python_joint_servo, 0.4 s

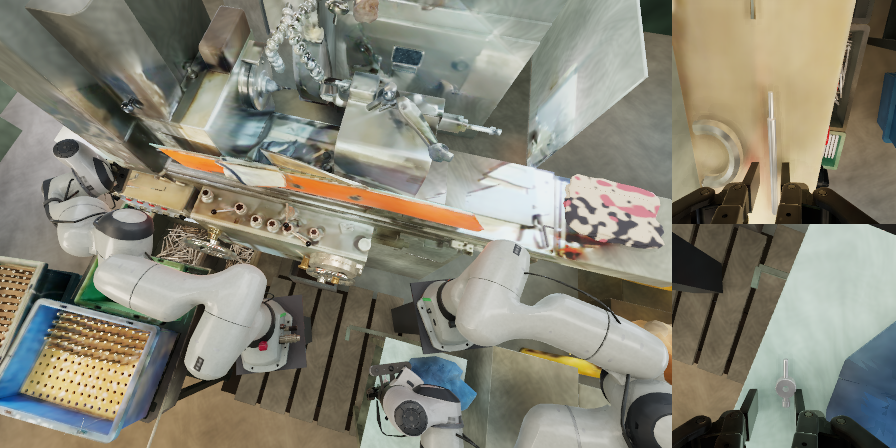R joints 54 -76 115 -154 107 115 79, -248 -71 -50, 0 2 -100, 1 -100 -2, 33. L joints -117 -81 140 -49 55 133 131, 607 899 -25, 16 22 -96, -95 29 -10, 22. Camera -44 52 1059, 33 -2 -94, -10 -99 -2
right.servo_j([0.945, -1.320, 2.013, -2.682, 1.874, 2.001, 1.379])
right.gripper.move(0.033)
left.servo_j([-2.035, -1.410, 2.441, -0.855, 0.961, 2.318, 2.281])
left.gripper.move(0.022)

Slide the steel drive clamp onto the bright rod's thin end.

right.servo_j([0.875, -1.308, 1.970, -2.667, 1.803, 1.909, 1.344])
left.servo_j([-2.037, -1.421, 2.440, -0.844, 0.957, 2.310, 2.288])
left.gripper.move(0.021)
